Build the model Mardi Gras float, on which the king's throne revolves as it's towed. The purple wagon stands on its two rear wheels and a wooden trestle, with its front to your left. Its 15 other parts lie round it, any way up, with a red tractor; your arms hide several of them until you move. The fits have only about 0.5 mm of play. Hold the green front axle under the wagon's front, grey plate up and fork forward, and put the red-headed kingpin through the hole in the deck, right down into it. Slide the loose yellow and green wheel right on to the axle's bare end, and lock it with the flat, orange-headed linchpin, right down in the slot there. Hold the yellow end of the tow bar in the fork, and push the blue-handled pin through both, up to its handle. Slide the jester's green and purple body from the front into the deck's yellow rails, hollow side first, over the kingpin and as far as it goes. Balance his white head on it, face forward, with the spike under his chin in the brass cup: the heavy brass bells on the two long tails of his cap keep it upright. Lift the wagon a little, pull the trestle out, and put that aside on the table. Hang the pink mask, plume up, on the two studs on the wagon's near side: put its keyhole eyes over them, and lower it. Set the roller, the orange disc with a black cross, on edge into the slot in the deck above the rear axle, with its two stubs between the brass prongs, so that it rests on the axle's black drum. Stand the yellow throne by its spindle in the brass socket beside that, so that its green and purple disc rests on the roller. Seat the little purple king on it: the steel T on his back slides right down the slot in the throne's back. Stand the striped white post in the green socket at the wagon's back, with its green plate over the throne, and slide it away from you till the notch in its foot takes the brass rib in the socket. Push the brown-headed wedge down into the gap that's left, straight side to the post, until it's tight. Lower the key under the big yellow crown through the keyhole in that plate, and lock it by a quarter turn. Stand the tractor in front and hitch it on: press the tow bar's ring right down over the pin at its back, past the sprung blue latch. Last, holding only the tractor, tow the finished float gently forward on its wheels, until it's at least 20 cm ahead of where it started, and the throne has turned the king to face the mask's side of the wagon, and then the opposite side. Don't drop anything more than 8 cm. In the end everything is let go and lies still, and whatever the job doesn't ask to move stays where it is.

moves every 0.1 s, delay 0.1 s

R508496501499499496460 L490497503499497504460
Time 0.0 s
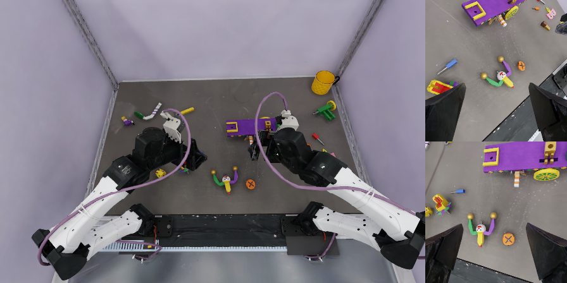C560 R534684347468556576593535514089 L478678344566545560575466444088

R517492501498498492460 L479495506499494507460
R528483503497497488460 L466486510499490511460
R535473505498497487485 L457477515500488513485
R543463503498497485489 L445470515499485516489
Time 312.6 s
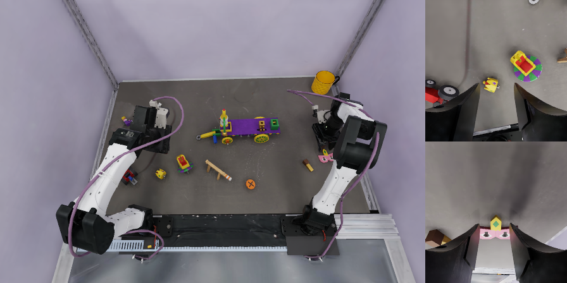C560 R611735370498600502598501520041 L443697360514582555597500475046

R502506498
R502505498
R502505497
R501505497
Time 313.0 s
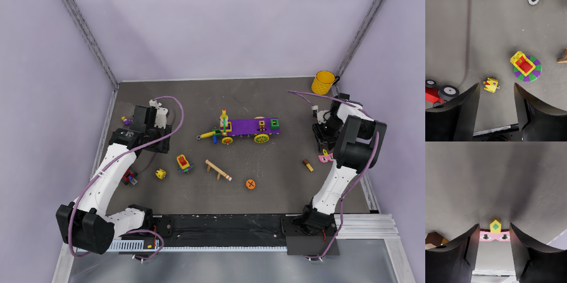C560 R612735371498600502598501520041 L443697360514582555597500475046

R501504497
R502503498
R502501499
hold
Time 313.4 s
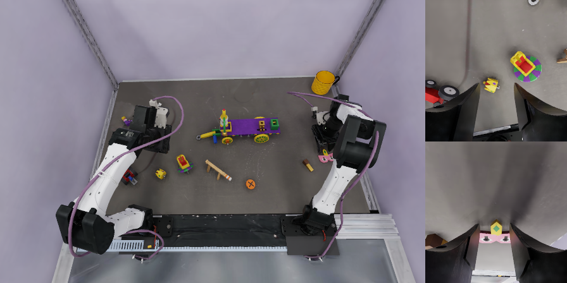C560 R611736370498600501598501520041 L443697360514582555597500475046

hold
hold
hold
hold
R500500499499500500460
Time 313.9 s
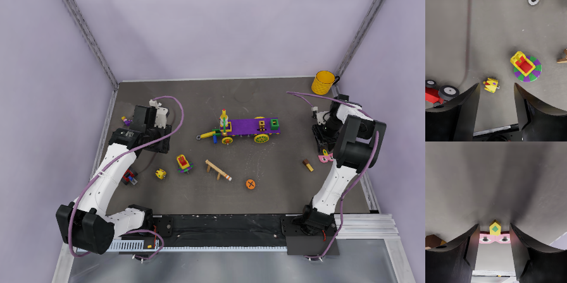C560 R612737370499600501598501520041 L443697360514582555597500475046

R499500499499500500460
R499500499499500500471
R500499500500500500486
R500499499499500500486
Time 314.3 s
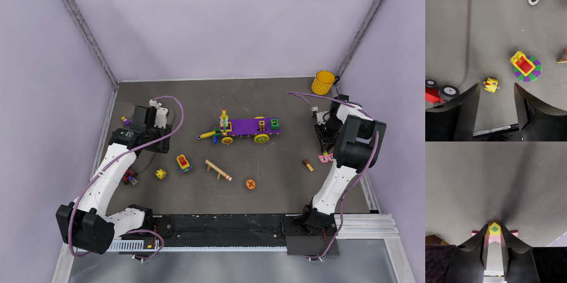C560 R612737370499600501598500519015 L443697360514582555597500475046

R499499498499500500486
R499495497
R500491496
R498486497500500499490
R497481500502500497490
R492474504506499493490
R487467507511497489490
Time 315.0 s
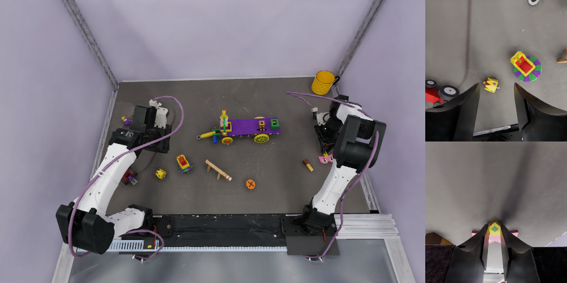C560 R611736369500600499598500519015 L443697360514582555597500475046

R477456509519496483490
R472450513525495479490
R461442519535495477490
R453436524543495476490
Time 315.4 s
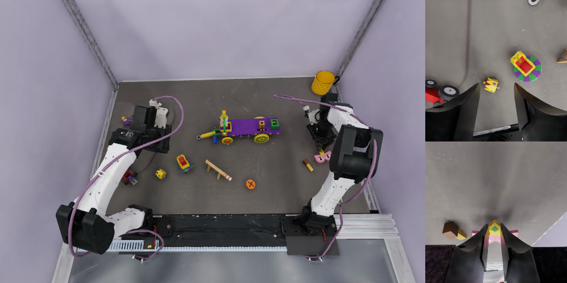C560 R603727368513599511596485525015 L443697360514582555597500475046

R444435526551497480490
R439433528556498485490
R436436529560500494490
R434438528562501502490
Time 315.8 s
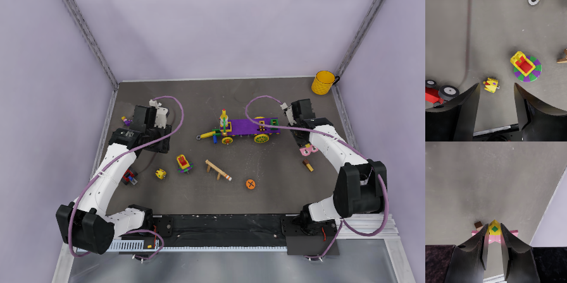C560 R582713370525582551587458526015 L443697360514582555597500475046

R432443524562502511490
R431445521560503519490
R435450518555503525490
R440453514550503529490
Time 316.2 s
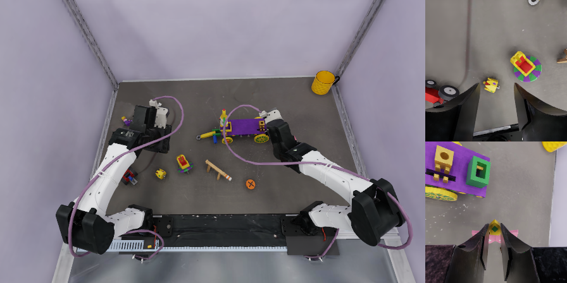C560 R560706373516551585587452513015 L443697360514582555597500475046

R448457511544503531490
R453462509539502532490
R458467507534502533490
R461469504531501534490
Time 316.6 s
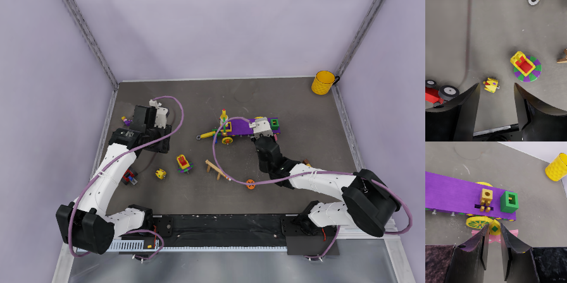C560 R543704374505523597595468503015 L443697360514582555597500475046

R463473502528500534490
R465477500525499534490
R469485500520499530490
R472491500517498526490
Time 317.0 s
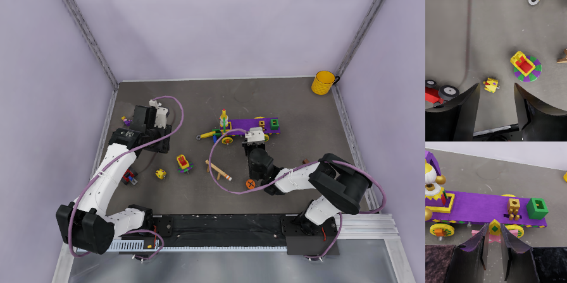C560 R531707374499507600599487502015 L443697360514582555597500475046

R478495504512498520490
R483499507509498514490
R490494512506500510490
R494491516505500508490
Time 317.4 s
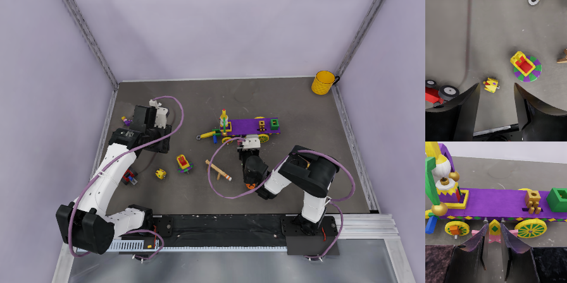C560 R525714374497502600600495503015 L443697360514582555597500475046

R495485515505501507490
R496484511505500507490
R494485507505499506490
R494485505505498506490
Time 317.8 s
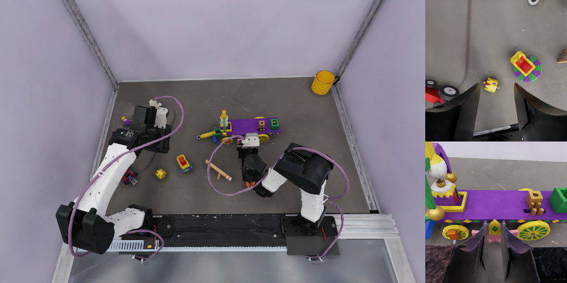C560 R525714376499502600600496501015 L443697360514582555597500475046

R494485505505498506490
R494484505505498506490
R495485505505499506490
R496488504504499504490
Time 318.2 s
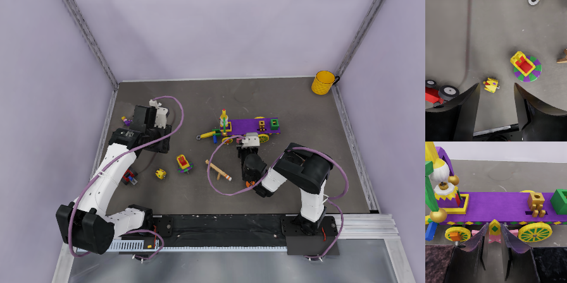C560 R524713377498500600600498502015 L443697360514582555597500475046

R498493502502500503490
R499498500
hold
hold
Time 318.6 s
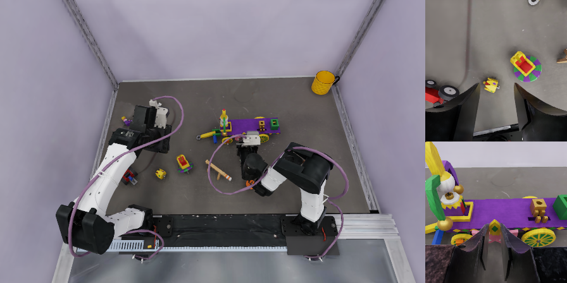C560 R523711378497497600600502503015 L443697360514582555597500475046

hold
R502500501
R504499503500499499490
R506500504
R508500505500500499490
R505500503
R503500500
hold
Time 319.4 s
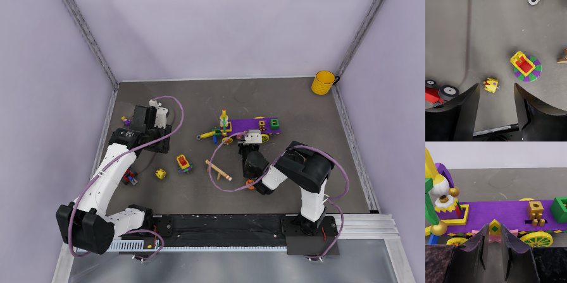C560 R525711380498497600600502502015 L443697360514582555597500475046

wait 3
R502500499
R502500499
R502500499
R502500499
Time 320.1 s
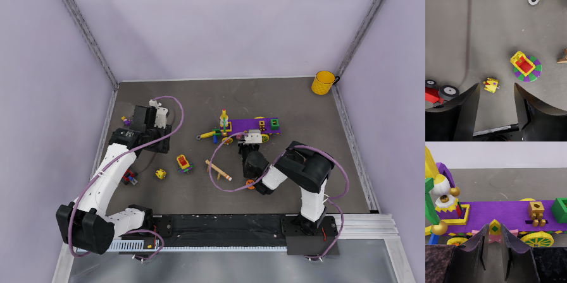C560 R525711380497497600600502503015 L443697360514582555597500475046

hold
hold
hold
hold
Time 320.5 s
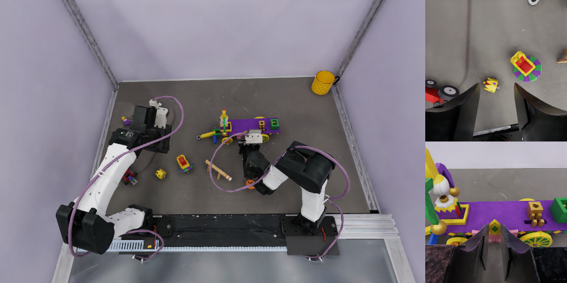C560 R525711380497497600600502503015 L443697360514582555597500475046

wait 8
R500500501
R500500502
R500499503
R499499503
R498500503
R498500503
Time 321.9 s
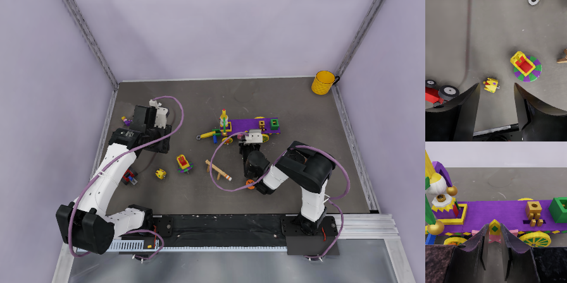C560 R526711380498498600600501502015 L443697360514582555597500475046

R497501504
R497502504
R497502504
R497501505
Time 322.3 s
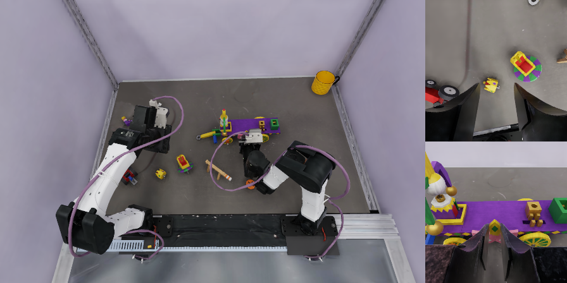C560 R526711380497498600600501503015 L443697360514582555597500475046

R497501505
R497501505
R497501505
R498501505
R498501505
R498500505
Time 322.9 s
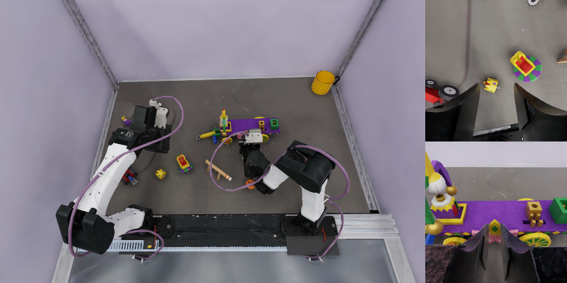C560 R526711380497498600600500503015 L443697360514582555597500475046

R498498504
R499497503
R500497502
R500497501
